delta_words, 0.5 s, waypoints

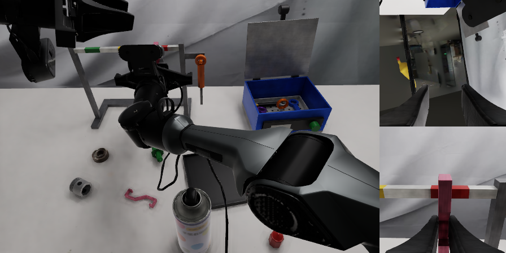R -88 291 534, 3 7 100, 100 1 -3, 9. L -104 120 364, 89 30 35, -32 -14 94, 33. Camera 480, -3 68 73, 100 5 0

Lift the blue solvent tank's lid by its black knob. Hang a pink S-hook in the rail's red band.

R right 6 down 2 away 20 tipnear 1 cw 1 close 9 L up 1 tipaway 0 open 1
